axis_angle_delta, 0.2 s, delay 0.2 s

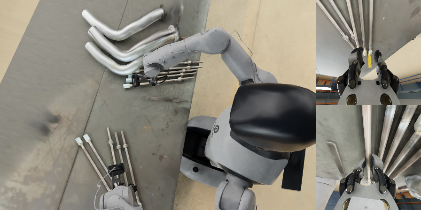R 498 -217 21, 0 0 -100, 46 -89 0, 12. L 410 375 158, 0 0 -100, -82 -58 0, 32. Camera 341 166 1086, 7 -23 -97, -94 -33 1

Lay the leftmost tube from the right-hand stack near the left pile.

right position: 0.2 0.1 5.0; rotation: 0.49 -0.86 -0.13 0.5; gripper: 0.0
left position: 0.0 0.0 0.0; rotation: -0.67 -0.67 -0.30 0.1; gripper: 3.2
